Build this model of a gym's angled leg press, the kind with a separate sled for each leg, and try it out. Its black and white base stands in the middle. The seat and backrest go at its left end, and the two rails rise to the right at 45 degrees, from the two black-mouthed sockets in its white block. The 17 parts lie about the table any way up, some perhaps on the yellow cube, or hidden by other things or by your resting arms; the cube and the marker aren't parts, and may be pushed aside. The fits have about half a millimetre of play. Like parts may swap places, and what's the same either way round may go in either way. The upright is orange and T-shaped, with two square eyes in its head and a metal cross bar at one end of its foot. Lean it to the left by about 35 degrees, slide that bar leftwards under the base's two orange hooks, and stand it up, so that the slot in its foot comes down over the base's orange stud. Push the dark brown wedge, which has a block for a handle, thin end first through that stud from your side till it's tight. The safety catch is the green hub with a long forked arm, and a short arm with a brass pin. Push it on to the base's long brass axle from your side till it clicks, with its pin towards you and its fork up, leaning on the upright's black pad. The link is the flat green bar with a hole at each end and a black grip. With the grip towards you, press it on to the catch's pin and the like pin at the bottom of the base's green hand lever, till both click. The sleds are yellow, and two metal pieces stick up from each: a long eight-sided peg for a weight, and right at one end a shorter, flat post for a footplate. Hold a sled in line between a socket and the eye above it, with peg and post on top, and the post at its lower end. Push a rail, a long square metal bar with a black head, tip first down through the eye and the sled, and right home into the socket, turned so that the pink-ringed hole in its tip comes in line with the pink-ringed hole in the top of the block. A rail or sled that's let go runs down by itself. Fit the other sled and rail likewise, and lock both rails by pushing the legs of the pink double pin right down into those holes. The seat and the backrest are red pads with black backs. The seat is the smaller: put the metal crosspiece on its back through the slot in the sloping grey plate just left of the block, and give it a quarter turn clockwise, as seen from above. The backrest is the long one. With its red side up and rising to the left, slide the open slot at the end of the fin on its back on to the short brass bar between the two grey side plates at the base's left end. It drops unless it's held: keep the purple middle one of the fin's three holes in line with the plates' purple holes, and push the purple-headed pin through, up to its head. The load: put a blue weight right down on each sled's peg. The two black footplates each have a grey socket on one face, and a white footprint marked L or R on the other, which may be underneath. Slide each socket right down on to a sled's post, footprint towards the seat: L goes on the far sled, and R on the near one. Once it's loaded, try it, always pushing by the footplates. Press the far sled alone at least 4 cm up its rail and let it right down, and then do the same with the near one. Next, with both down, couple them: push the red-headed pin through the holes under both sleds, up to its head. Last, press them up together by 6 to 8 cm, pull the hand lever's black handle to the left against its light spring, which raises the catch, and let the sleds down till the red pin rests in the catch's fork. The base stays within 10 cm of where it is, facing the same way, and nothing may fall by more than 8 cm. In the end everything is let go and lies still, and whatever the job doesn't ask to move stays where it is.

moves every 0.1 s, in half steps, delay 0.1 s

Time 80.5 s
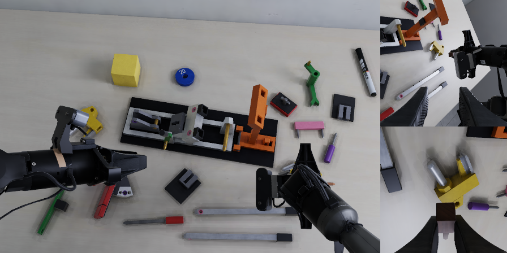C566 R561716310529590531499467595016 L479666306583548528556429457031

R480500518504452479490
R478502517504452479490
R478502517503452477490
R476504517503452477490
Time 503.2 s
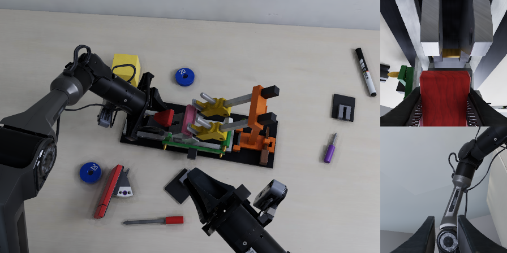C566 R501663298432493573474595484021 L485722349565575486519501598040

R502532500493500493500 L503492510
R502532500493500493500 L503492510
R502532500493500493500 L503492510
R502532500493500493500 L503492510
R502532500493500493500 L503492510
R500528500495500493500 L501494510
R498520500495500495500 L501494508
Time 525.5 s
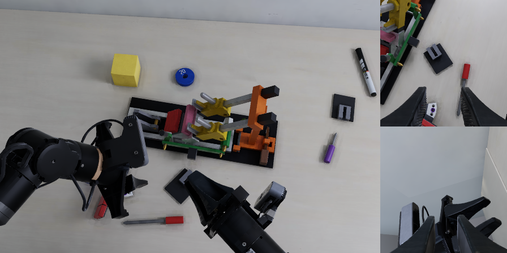C566 R501667298432498574477596482021 L477681304549586515521505402034

L468544466518532532500
L468544470518532532500
L467546474518532532500
L467544480518532532500
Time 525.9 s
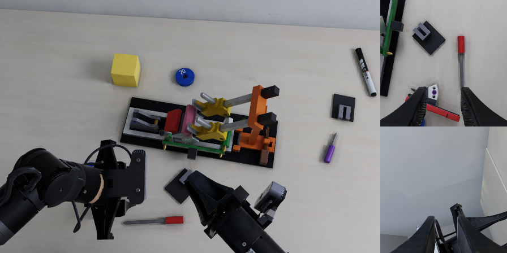C566 R501667298432498574477596482021 L472688297536592515499516401034

L470542483518534530500
L470538487518534530500
L472536487519534528500
L473534489519534528500
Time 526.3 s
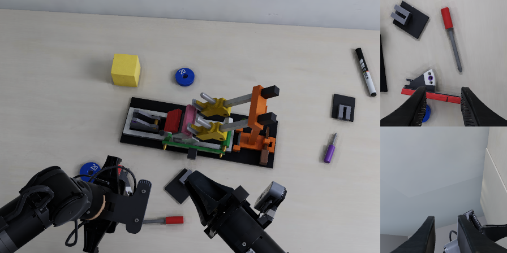C566 R501667298432498574477596482021 L467696293522596516476521405034

L475532491519536526500
L475530491519536526500
L477528491519538524500
L477526493519538524500
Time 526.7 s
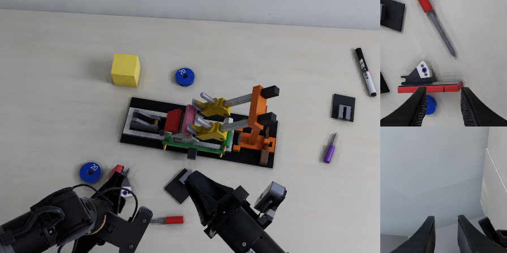C566 R501667298432498574477596482021 L463702289511597521453524415034

L479524494519538524500
L481522494519538522500
L481522494519538522500
L483522494519540522500
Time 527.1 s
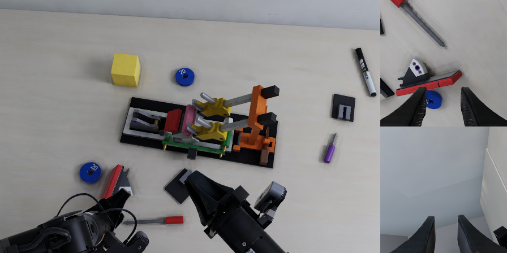C566 R501667298432498574477596482021 L459706287503596528432522430034

L483522494519540522500
L485520496518540520500
L485518496518540520500
L485518496518542518500
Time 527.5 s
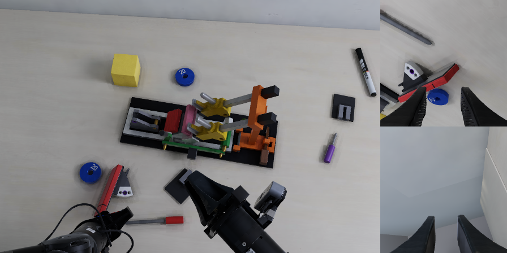C566 R501667298432498574477596482021 L456710285498593536415517450034

L487518495518542518500
L488518497518542520500
L490516501518540520500
L493516505520540520500
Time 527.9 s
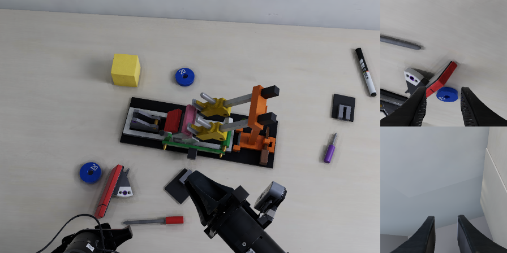C566 R501667298432498574477596482021 L454713283498590544404511473034

L495516509520540520500
L495516513522540519500
L498516514525538521500
L502516518525536523500
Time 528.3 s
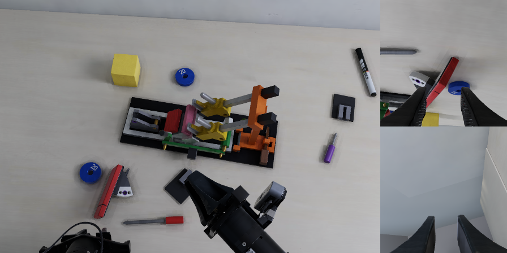C566 R501667298432498574477596482021 L453716284500584554400502497034

L505518522525534525500
L505522526525530527500
L506524530523526527500
L507518521518518520500
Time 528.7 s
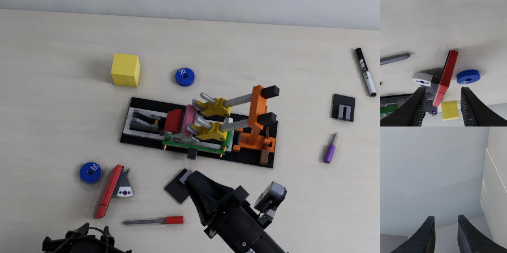C566 R501667298432498574477596482021 L453719287499577564402486516034

L504516520514514518500
L502518518512510517500
L500518518510510517500
L499512512507506511500
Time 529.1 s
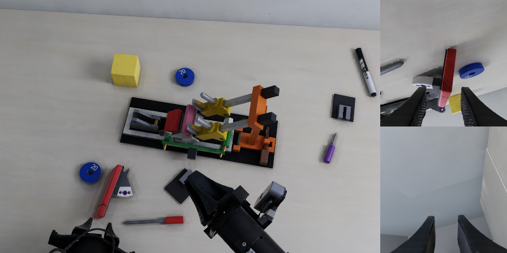C566 R501667298432498574477596482021 L453722289496571570406473523034

L497512512507506511500
L497514512508506513500
L495514513508506513500
L497512512505504511500
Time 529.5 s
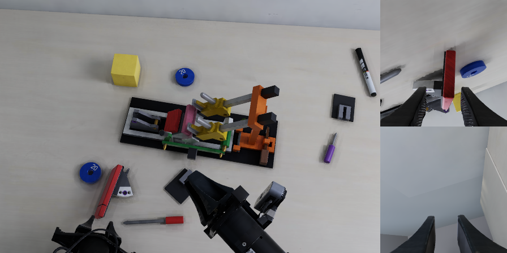C566 R501667298432498574477596482021 L453724291495569572410466526034

L495510511505504509500
L497508508505502507500
L497504506
L496502504
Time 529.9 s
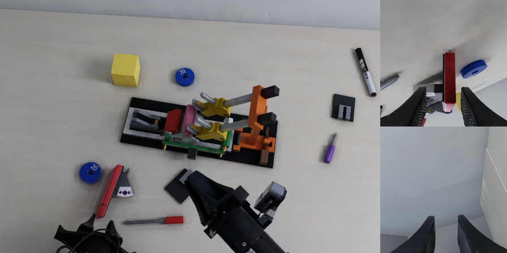C566 R501667298432498574477596482021 L453726292493568573412462527034

L496502504
L496502504
L496502504
L496502504
L496500504
L498500502
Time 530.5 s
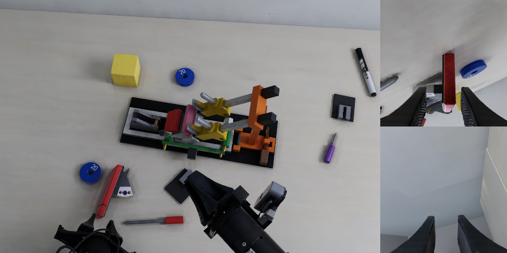C566 R501667298432498574477596482021 L453726292493567574412461527034

hold
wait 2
L496508515
L495516525
L496514521
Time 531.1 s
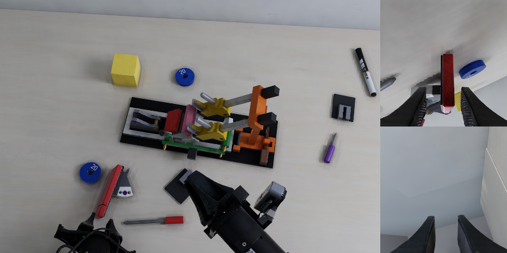C566 R501667298432498574477596482021 L453727293492567574412460526034

L498516518
L498516518
L498514516
L500512514
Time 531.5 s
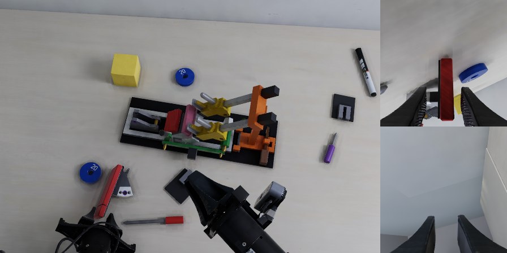C566 R501667298432498574477596482021 L452729296492566574412460526034

L500512514
L500512514
L499508508
L499508508
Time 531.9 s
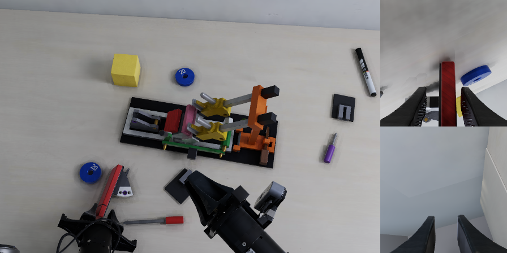C566 R501667298432498574477596482021 L453731299493566574412461527034

L497510510
L497510510
L499508506
L498504504
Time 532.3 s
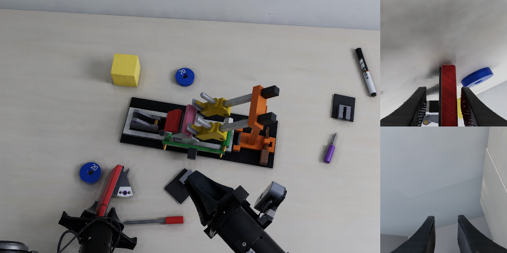C566 R501667298432498574477596482021 L453732300493566574412461527034

L498502502500500498466
L498500500500500500466
L498500500500498500480
L500502498500500500487
